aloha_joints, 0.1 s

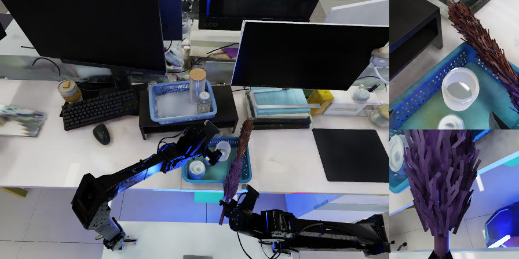R joints 85 48 35 -42 30 101, 113 -92 104, 53 43 -73, -28 -72 -63, 3. L joints -46 93 71 -15 -1 0, 330 -39 164, 54 -56 -63, -72 -70 0, 83. Camera -88 29 953, 52 0 -85, 2 -100 2
[-0.804, 1.626, 1.231, -0.263, -0.021, 0.004, 0.94, 1.482, 0.843, 0.615, -0.725, 0.525, 1.766, 0.03]

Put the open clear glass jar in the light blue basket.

[-0.828, 1.629, 1.182, -0.191, -0.044, -0.009, 0.94, 1.475, 0.881, 0.717, -0.835, 0.612, 1.835, 0.00]
